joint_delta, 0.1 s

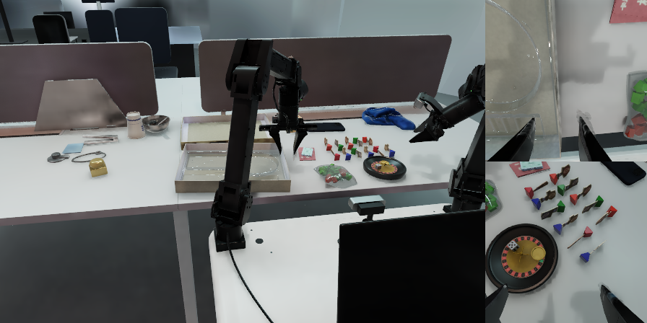R joints -32 72 49 -55 -45 -78, 262 -312 116, 45 53 -72, 77 -64 1, 87. L joints -36 108 89 -70 0 -27, 289 89 80, -5 -2 -100, -15 -99 3, 40. Camera -619 366 559, 87 -13 -48, -15 -99 0

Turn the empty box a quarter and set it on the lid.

R497497494495494505501 L503504504505476489499
